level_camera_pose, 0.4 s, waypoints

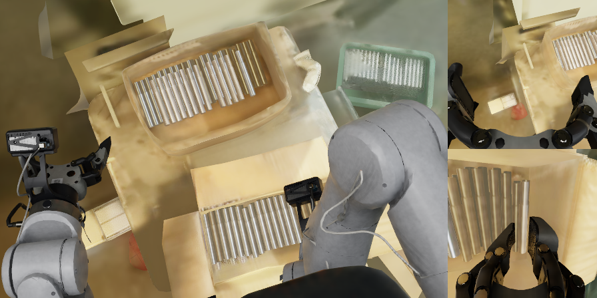R 223 1120 55, 28 84 46, 87 -42 24, 16. L -258 925 169, -7 56 82, 99 -2 10, 121. Camera 1170, 0 99 17, 100 0 0
R556780264528584546587458524016 L436731292493556582599498510121

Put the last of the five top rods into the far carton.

R557782265529584546587457523015
